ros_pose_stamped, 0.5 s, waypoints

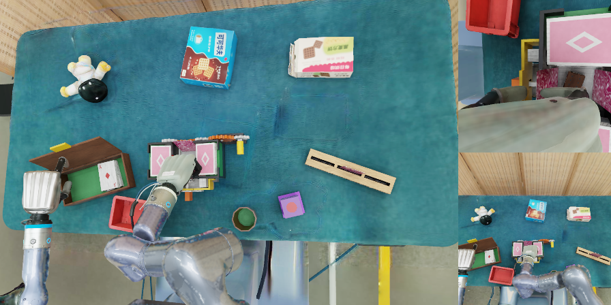R 350 37 98, -29 21 -93, 96 5 -28, 17, tips -4 98 109, -20 124 138, -25 92 89, -46 87 89, -60 89 72. L 359 346 158, 36 -24 -90, 91 -13 39, 40, tips 27 92 117, 48 135 134, 43 85 81, 56 87 66, 71 88 55. Camera 342 -253 906, 10 19 -98, 1 -98 -19
right_pose: {position: {x: 0.3496, y: 0.0367, z: 0.0984}, orientation: {x: -0.689, y: -0.702, z: 0.027, w: 0.178}}
right_gripper: {position: 0.0166}
right_thumb: {thumb_x: -0.0043, thumb_y: 0.0976, thumb_z: 0.1093}
right_index: {index_x: -0.0196, index_y: 0.1244, index_z: 0.1378}
right_middle: {middle_x: -0.0250, middle_y: 0.0915, middle_z: 0.0891}
right_ring: {ring_x: -0.0457, ring_y: 0.0871, ring_z: 0.0887}
right_little: {little_x: -0.0596, little_y: 0.0888, little_z: 0.0716}
left_pose: {position: {x: 0.3586, y: 0.3461, z: 0.1583}, orientation: {x: 0.750, y: 0.624, z: 0.063, w: 0.210}}
left_gripper: {position: 0.0403}
left_thumb: {thumb_x: 0.0271, thumb_y: 0.0921, thumb_z: 0.1172}
left_index: {index_x: 0.0483, index_y: 0.1350, index_z: 0.1342}
left_middle: {middle_x: 0.0433, middle_y: 0.0852, middle_z: 0.0813}
left_ring: {ring_x: 0.0558, ring_y: 0.0871, ring_z: 0.0661}
left_little: {little_x: 0.0714, little_y: 0.0876, little_z: 0.0554}

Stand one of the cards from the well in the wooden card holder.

right_pose: {position: {x: 0.3506, y: 0.0372, z: 0.0768}, orientation: {x: -0.691, y: -0.704, z: 0.022, w: 0.166}}
right_gripper: {position: 0.0000}
right_thumb: {thumb_x: -0.0026, thumb_y: 0.0984, thumb_z: 0.1024}
right_index: {index_x: -0.0191, index_y: 0.1169, index_z: 0.1347}
left_pose: {position: {x: 0.3587, y: 0.3461, z: 0.1582}, orientation: {x: 0.750, y: 0.624, z: 0.064, w: 0.209}}
left_gripper: {position: 0.0385}
left_thumb: {thumb_x: 0.0273, thumb_y: 0.0918, thumb_z: 0.1177}
left_index: {index_x: 0.0483, index_y: 0.1353, index_z: 0.1343}
